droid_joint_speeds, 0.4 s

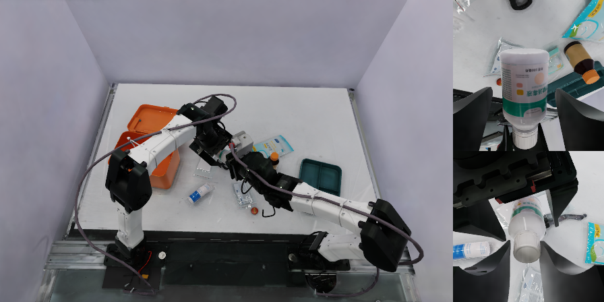R joints 54 75 46 6 17 7, 276 -12 181, 77 53 -36, 57 -82 0, 27. L joints -36 110 101 -66 7 -83, 308 15 150, 14 -23 -96, 70 -66 26, 68. Camera -165 0 978, 51 1 -86, 2 -100 0

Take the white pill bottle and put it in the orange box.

[0.00, 0.00, 0.00, 0.00, 0.00, 0.00, 0.83, 0.00, 0.00, 0.00, 0.00, 0.00, 0.00, 0.22]
